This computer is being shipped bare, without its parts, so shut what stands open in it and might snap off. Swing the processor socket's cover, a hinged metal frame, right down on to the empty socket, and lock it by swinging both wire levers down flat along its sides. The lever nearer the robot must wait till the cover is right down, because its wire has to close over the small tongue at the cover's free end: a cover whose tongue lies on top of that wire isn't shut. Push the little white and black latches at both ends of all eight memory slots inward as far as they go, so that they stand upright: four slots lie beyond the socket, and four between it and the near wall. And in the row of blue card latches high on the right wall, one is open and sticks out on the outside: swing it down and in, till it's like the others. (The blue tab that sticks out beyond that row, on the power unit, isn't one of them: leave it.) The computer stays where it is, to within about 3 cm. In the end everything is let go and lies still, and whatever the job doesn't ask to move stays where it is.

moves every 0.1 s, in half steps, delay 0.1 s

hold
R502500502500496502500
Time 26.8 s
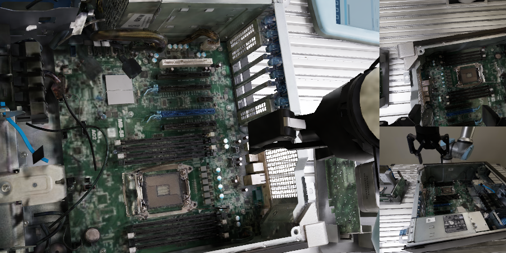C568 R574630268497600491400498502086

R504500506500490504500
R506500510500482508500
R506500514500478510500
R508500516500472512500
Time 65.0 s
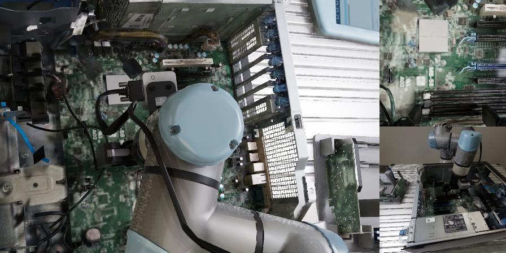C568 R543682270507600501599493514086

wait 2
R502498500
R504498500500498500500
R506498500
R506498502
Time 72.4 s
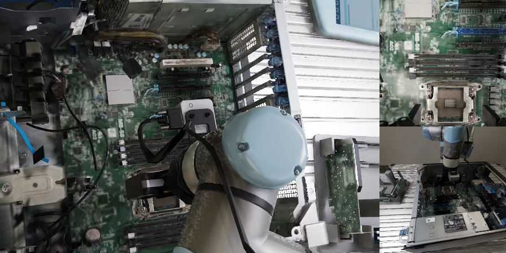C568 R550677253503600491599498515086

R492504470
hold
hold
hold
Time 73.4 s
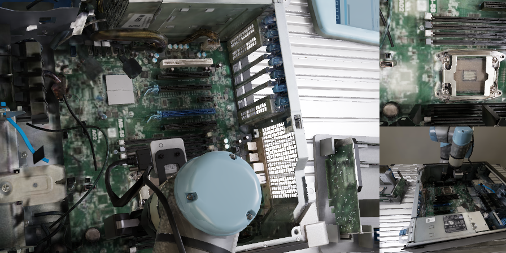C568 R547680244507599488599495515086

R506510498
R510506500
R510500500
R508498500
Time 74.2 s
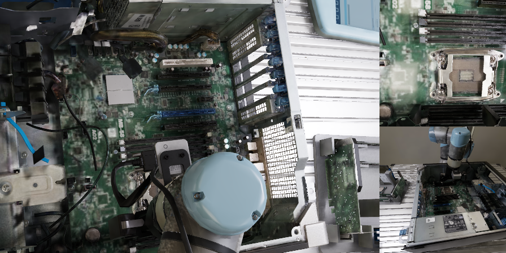C568 R549682244506599488599496516087

R494498500
R482498498
R480498498
R492502486490500498500
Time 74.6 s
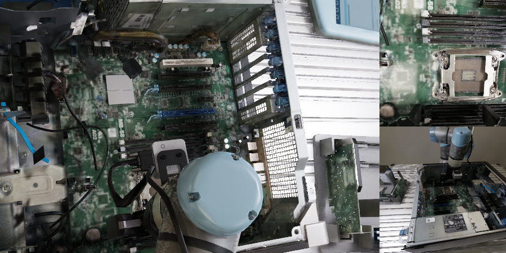C568 R547681244507599488599495515086

R504504474482500498500
R506506466474500496500
R504504472480500498500
R508502486488500498500
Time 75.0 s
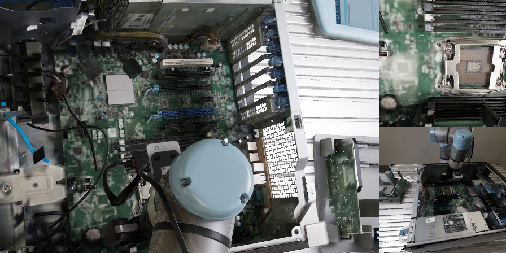C568 R547682240508597477599496516086

R512500496
R514500500
R510498500
R508496500
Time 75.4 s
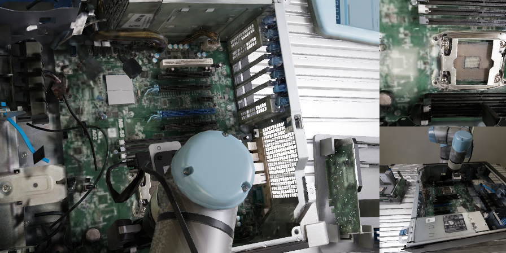C568 R549682238508596474599496516087

R510496500
R508496500
R508498502
R498498500
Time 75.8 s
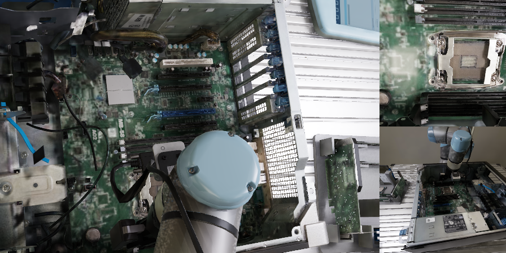C568 R550682238508596474599496516087

R490498500
R492480500
R496462500
R512468506502500502500
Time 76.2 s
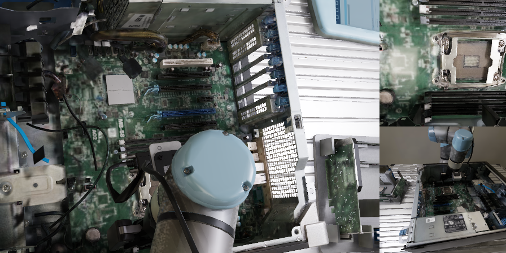C568 R548680238509596474599496516086

R522486510504500504500
R530502512506502506500
R530502510506502506500
R522502508504502504500
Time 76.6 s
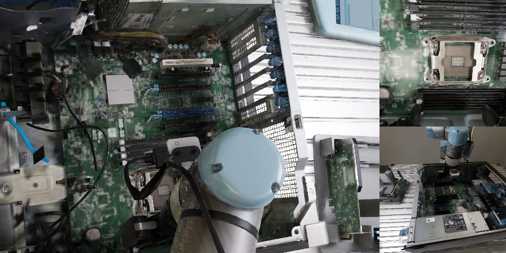C568 R552677240506597477599498515086

R522502508504500504500
R522502510506500504500
R530502514506500506500
R528502512506500504500
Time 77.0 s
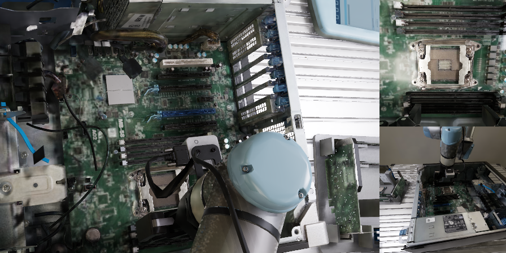C568 R557677242503598480599500515086

R522502508504500504500
R522502510506502504500
R524502510506502506500
R528502512506502506500
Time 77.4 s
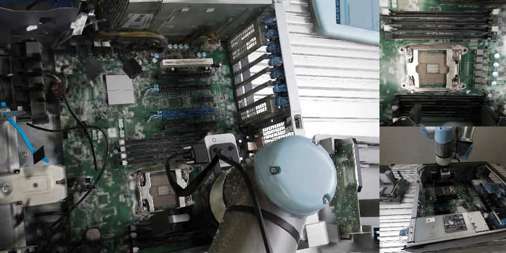C568 R561677245500599483599502515086

R528502512504500506500
R522502508
R514512506
R506522502
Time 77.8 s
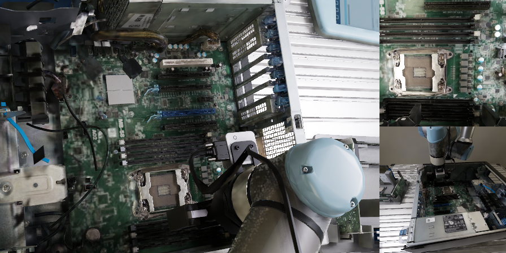C568 R566678247497599486599505514086

R502526500
R498520498
R492512496
R488506496
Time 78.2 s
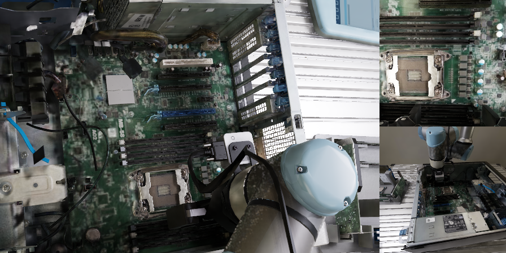C568 R566681247497599486599505514086

R488500496
R490498498
R490498496
R490498496
